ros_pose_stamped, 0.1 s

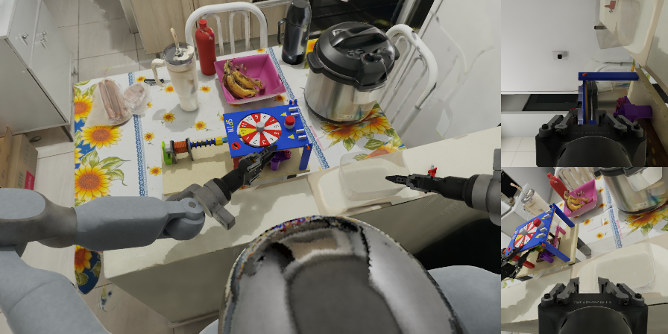R 315 -396 305, 65 41 -63, 1 -84 -54, 30. L 483 -138 280, 45 -89 -1, 1 1 -100, 27. Camera 4 48 1019, 51 -13 -85, -25 -97 0
right_pose: {position: {x: 0.3149, y: -0.3959, z: 0.3051}, orientation: {x: -0.899, y: 0.093, z: -0.336, w: 0.266}}
right_gripper: {position: 0.0299}
left_pose: {position: {x: 0.4827, y: -0.1385, z: 0.2804}, orientation: {x: -0.162, y: 0.690, z: -0.685, w: 0.168}}
left_gripper: {position: 0.0275}

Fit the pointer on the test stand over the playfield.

right_pose: {position: {x: 0.3120, y: -0.4447, z: 0.2950}, orientation: {x: -0.898, y: 0.134, z: -0.380, w: 0.175}}
right_gripper: {position: 0.0294}
left_pose: {position: {x: 0.4746, y: -0.1335, z: 0.2819}, orientation: {x: -0.164, y: 0.689, z: -0.687, w: 0.163}}
